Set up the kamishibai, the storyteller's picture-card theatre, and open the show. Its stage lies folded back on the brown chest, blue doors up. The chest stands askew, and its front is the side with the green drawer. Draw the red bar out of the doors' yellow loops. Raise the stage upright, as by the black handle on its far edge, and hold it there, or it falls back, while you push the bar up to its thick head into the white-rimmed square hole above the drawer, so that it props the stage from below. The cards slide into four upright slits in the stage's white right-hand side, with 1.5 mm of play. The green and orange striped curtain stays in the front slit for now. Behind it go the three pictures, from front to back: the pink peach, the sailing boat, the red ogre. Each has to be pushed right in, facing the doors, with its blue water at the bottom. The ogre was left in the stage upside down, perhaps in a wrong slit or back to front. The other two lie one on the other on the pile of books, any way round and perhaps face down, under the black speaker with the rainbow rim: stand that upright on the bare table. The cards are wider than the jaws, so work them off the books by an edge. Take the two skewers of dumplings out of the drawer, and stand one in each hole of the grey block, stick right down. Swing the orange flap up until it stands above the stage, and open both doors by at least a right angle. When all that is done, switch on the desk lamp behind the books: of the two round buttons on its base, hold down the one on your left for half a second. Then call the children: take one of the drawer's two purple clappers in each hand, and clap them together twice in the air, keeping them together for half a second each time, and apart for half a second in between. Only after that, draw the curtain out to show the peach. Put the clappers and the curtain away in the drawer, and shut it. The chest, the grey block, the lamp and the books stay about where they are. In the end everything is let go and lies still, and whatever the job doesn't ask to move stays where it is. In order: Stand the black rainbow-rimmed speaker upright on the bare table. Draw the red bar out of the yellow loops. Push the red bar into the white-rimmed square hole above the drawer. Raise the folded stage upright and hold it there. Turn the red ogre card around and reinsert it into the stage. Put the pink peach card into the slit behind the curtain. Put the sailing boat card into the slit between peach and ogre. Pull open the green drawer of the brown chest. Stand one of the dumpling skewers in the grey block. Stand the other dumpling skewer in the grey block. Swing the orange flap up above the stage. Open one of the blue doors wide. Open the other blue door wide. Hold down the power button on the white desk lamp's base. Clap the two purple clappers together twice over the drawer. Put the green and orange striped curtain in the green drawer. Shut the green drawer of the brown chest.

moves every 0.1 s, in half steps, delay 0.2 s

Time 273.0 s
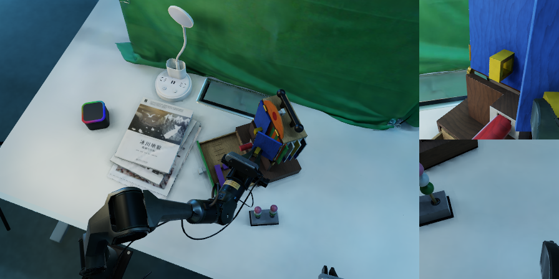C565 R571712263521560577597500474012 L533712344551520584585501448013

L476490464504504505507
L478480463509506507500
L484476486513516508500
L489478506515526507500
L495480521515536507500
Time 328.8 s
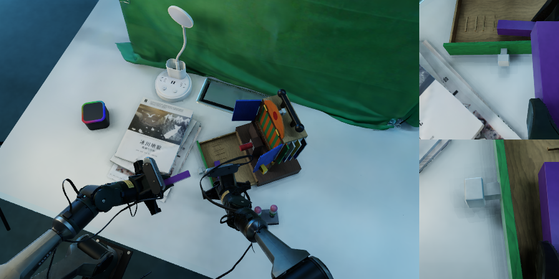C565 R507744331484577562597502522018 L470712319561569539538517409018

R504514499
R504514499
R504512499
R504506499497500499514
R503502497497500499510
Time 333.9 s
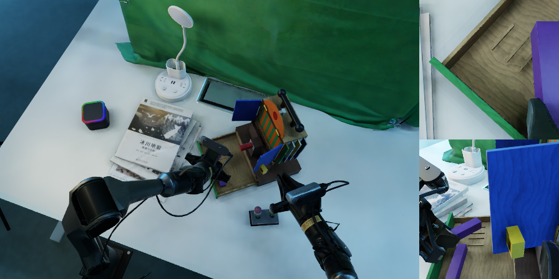C565 R546703322464528589593509535012 L502737344525581553587506450018

R514492522511502502500 L538492499505500492490
R514492521509502501500 L532492499504502492490
R514492521509502501500 L532492499504502492490
R514492521509502501500 L532492499504502492490
R516492520510504503500 L533492499503502490490
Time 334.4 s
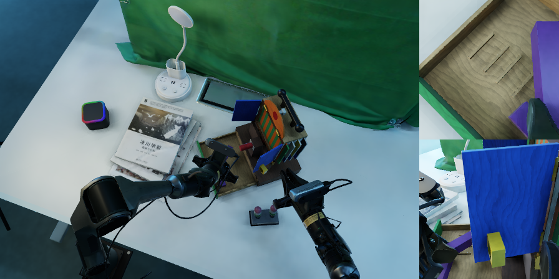C565 R549704325465523591594507534012 L507738344526580554588503453018

R513492519510502503500 L529490498504502492490
R509490514508502504500 L525488498504502492490
R506490511507500502500 L521488499504502494490
R503490509 L516486498504504494490
R503490509 L515486499503504497490
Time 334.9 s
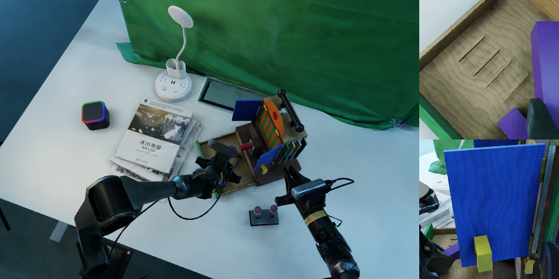C565 R551705327467521592594506532012 L510739344527579555589501454018

R503490509 L515486499503504497490
R503492508 L513488500
R501494504 L508492499
L504494501
L503496501
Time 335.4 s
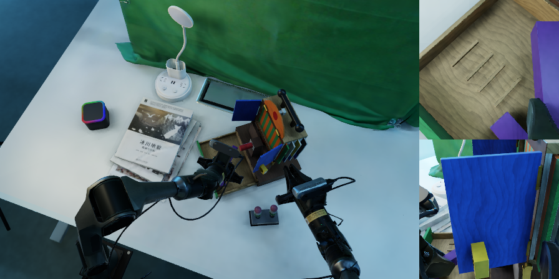C565 R551704328467519592594506533012 L512739344529578555588501453018

L502496499
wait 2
L502504506
L504510511
L509522520
L509536526
L504540524
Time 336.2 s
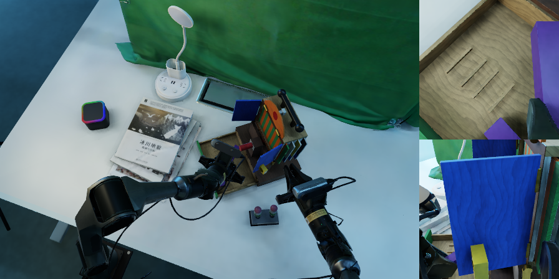C565 R551703328467519592594506533012 L513738344531577556587501451018

L500536519
L498530513
L497528510
L494522506
L493518505
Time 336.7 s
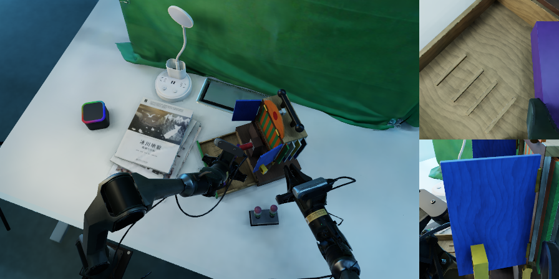C565 R551703328467519592594506533012 L515743347531577556587501451018

L491514505
L489514504
L489514504
L489514504
L490510502498498501514
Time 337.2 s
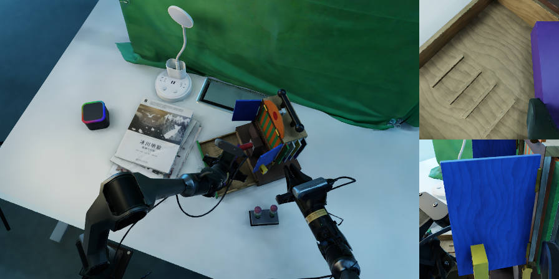C565 R551703328467519592594506533012 L516744348531577556587500451018

L491506499498498501510
L490486489498500501507
L487468481
L485456476
L490452472
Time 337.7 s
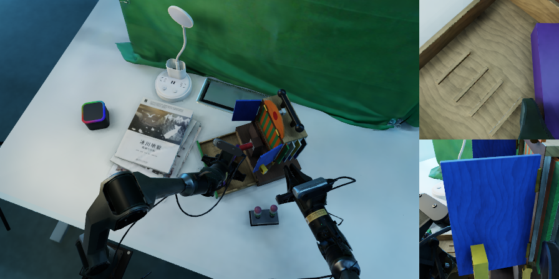C565 R551703328467519592594506533012 L514745348531577556588500452027

L490466478
L492482484
L494492489
L495494493
L495494493
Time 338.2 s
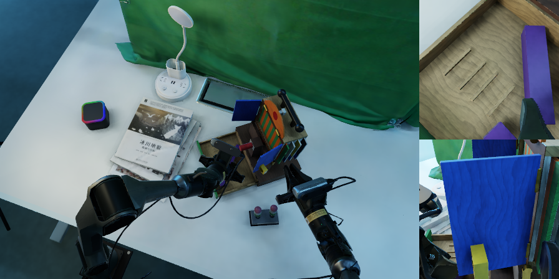C565 R551703328467519592594506533012 L513738345532577555587499451027

L495494493
L498494494
L499496496
hold
hold
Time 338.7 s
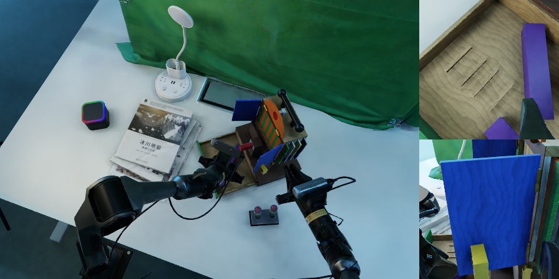C565 R551703328467519592594506533012 L513738344531577555587499451027

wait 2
R498502507 L494500502499504503500
R497502514 L486500503497508503500
R492504524 L476496509497516503473
R490506531 L467490516496522501473
R490508525 L466482525501528496487
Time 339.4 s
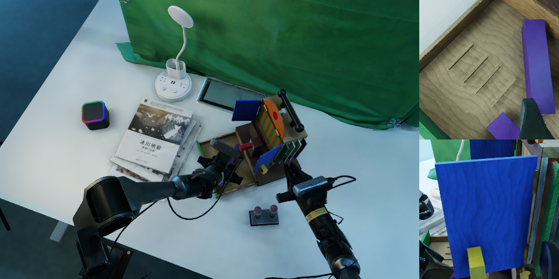C565 R551703330467518593594506532012 L511737343531578554586501449020

R493508517 L467476533505530492500
R493510515 L462476541515532488500
R490510519 L453478547522534486500
R489510523 L448484532521538482500
R489510523 L447488513521544482500
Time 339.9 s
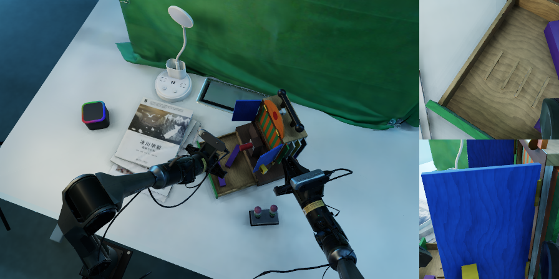C565 R550704334467517593594506532012 L502734349541577549575501434000

R490510520 L448496478513548483500
R491510516 L450498454507552483500
R493508509 L469498460503538486500
R495506504 L477502455500530487500
R496506501 L480504456498526488500
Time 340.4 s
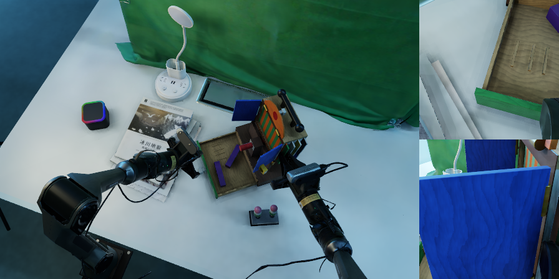C565 R549705339467518593594506532012 L489734349562567542555502416000

R496506501 L479506454498526488500
R496506501 L482504462497522491500
R496506501 L485502469502518489500
R497506499 L487502475505514485500
L490502478507514485500
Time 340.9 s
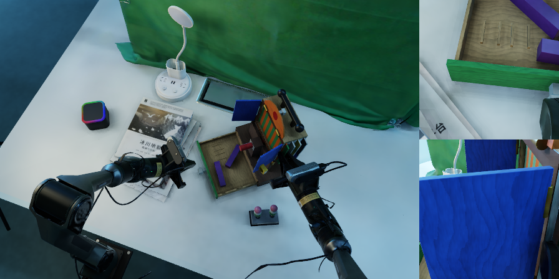C565 R548705339467518593594506532012 L484735341571563530541497409000

L492502484505510485500
L491504488503508486500
L495504491500504489500
L494502494502502489500
L491500493506502487500
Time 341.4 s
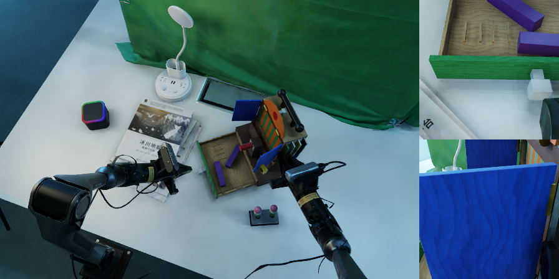C565 R548705339467519593594506532012 L482736337578557527533500406000

L492500495506502487500
L495500498503500490500
L500500500499500492500
L500500500496498495500
L500500500496498495500
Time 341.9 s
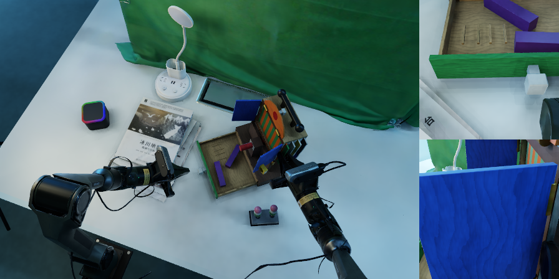C565 R548705339467519593594506532012 L480736336580552528531503405000

L500500500496498495500
R500500500498500501488
R500500500498500501488
hold
hold
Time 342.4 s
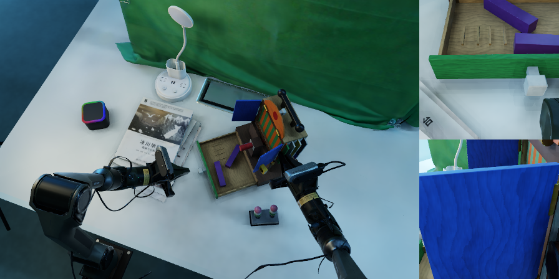C565 R548705339467519593594506533004 L480736336581551528532501405000

hold
hold
hold
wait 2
R502500495
R505500490
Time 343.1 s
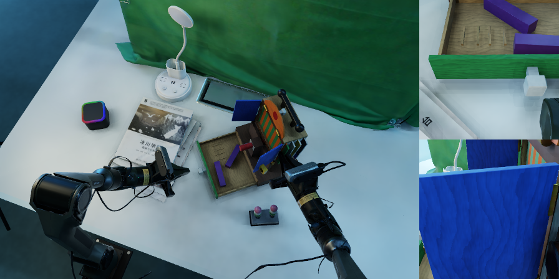C565 R548705339467519593594506532004 L480736336582551528532501405000

R510502475499500498498
R516502462
R522504443
R527502433499500498498
R528502424
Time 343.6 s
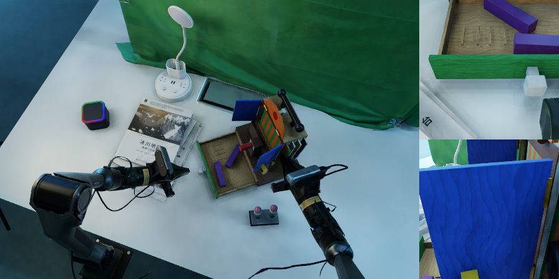C565 R549705335467520592594505532004 L480736336582551528532501405000

R529500421
R528496420497500499498
R527492420496498499498
R519492446
R515488452494498500498
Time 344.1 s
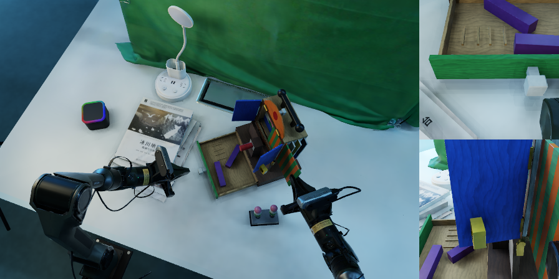C565 R554705320467523592594505532004 L480736336582551528532501405000

R513486455493498498498
R512484457491498499498
R510486462490500497498
R508486469490500497498
R508486476492500496498
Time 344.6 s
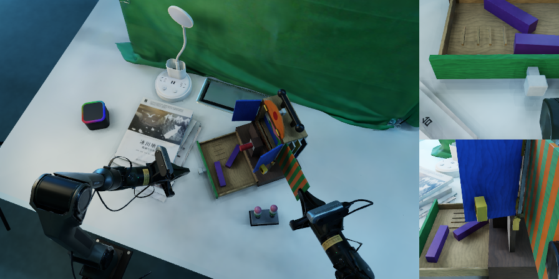C565 R558703311467529590594505533004 L480736336582551528532501405000

R508486480493498498498
R504490488
R501486485501500497498
R500478481508502497498
R499480485508502499498
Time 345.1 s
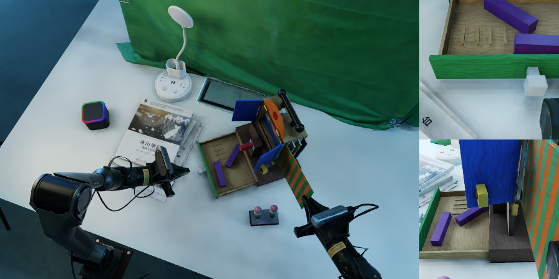C565 R559702306468535588594505532004 L480736336582551528532501405000

R498490490
R496490495
R495490498
R495492498
R495492498
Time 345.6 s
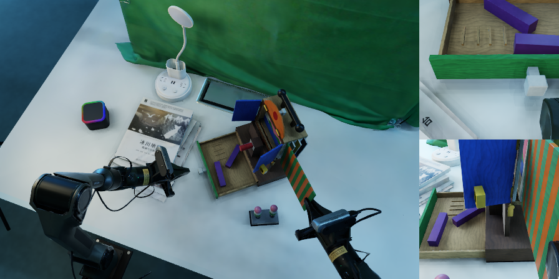C565 R560700304470534589595503531004 L480736336582551528532501405000

R493494498
R493494498
R495496498
R496496499
hold
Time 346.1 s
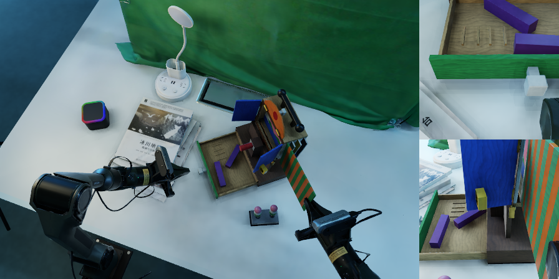C565 R560699304470533589595504531004 L480736336582551528532501405000

hold
hold
R493484479511504496498
R488468460524508491498
R484456449535510485498
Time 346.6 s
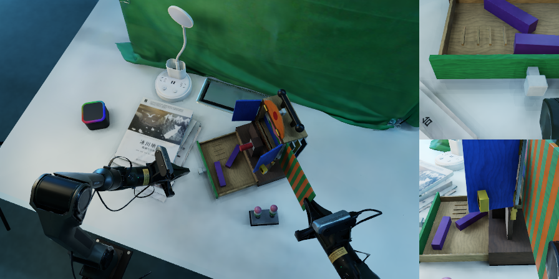C565 R559699304469532590595504531004 L480736336582551528532501405000

R482452449541510483498
R481450458543508478498
R480448467544506476498
R480446480540504471498
R481446488537504467498
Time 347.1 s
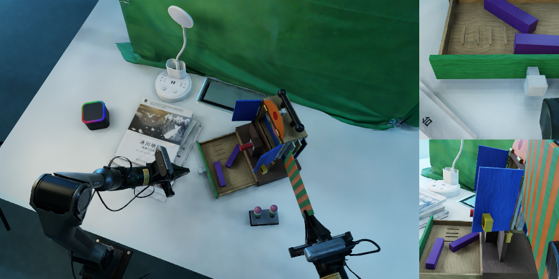C565 R555690294477511597596487524004 L480736336582551528532501405000

R481450500531506463498
R479454512526506461498
R472462523517504460498
R466462529512502457498
R453470536508496457498
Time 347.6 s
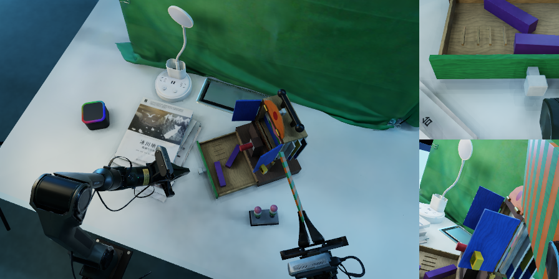C565 R549679293477491597590460518004 L480736336582551528532501405000

R442482540504494458498
R429492540502490459498
R422494537501490461498
R421500535500490466498
R422504532499490468498
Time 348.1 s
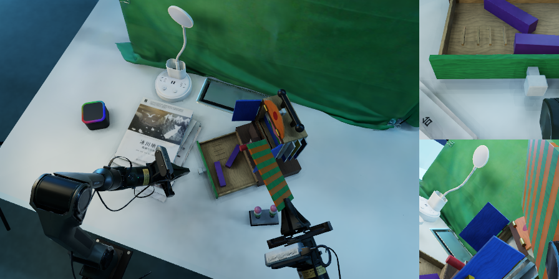C565 R538674299469492595575436519004 L480736336582551528532501405000

R424512532501492472498
R426518531499494475498
R432526535500498477498
R437526538503502478498
R447534541503510478498
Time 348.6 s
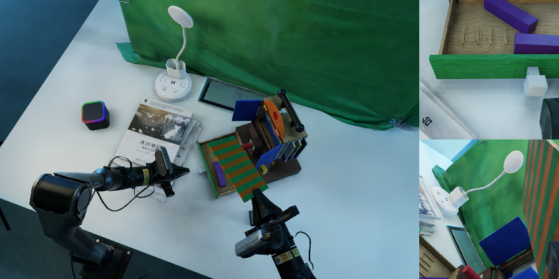C565 R522678305462502593559423526004 L480736336582551528532501405000

R455542542504514475498
R468552541501518472498
R476556540500518470498
R481558537499518468498
R482558534499516467498
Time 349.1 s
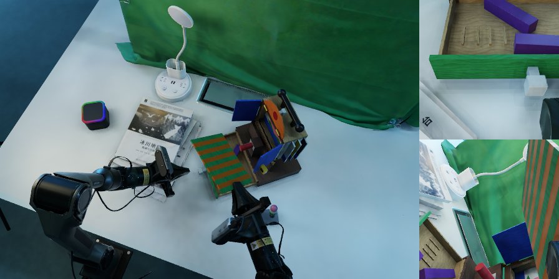C565 R513688312470510595547415524004 L480736336582551528532501405000

R484556531499514467498
R483556530498510465498
R481556530498506465498
R479558531497504463498
R474560533497500463498
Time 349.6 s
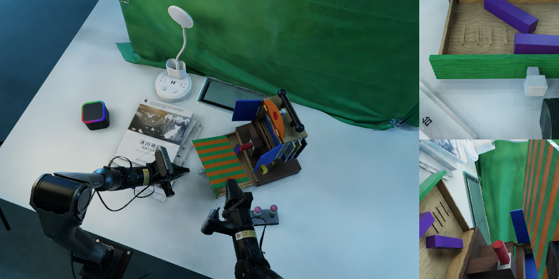C565 R511702318483519597528407523004 L480736336582551528532501405000

R469560532497496461498
R465562534497492461498
R466564536495490462498
R470550530495490470498
R476536521496490478498
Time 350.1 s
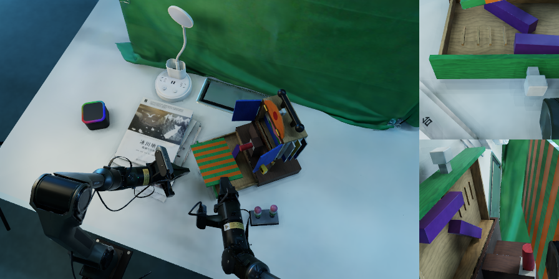C565 R507716324489527596503404528004 L480736336582551528532501405000

R483520512498492488498
R488510509500494494498
R500508511501494497498
R510508516501494497498
R526514520
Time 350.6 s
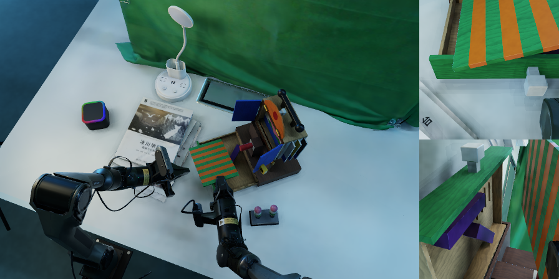C565 R506722326490531595492405530004 L480736336582551528532501405000

R535522519
R529524515
R520522514
R514520514
R511518513
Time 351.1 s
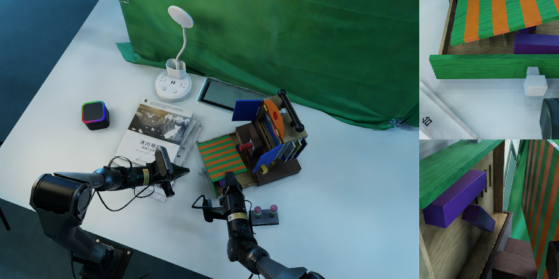C565 R513724330490530595491405529004 L480736336582551528532501405000

R509518512
R505516509
R502514506
R503512508
R503514509
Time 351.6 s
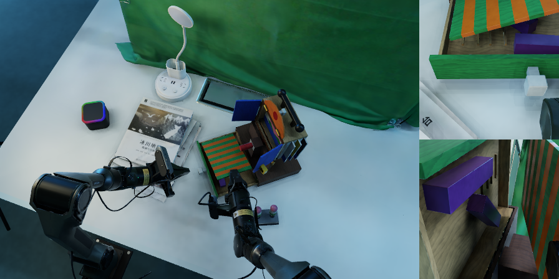C565 R516726333489530595491405530004 L480736336582551528532501405000

R503514509
R500510506
R497506503
R494504502
R494504500
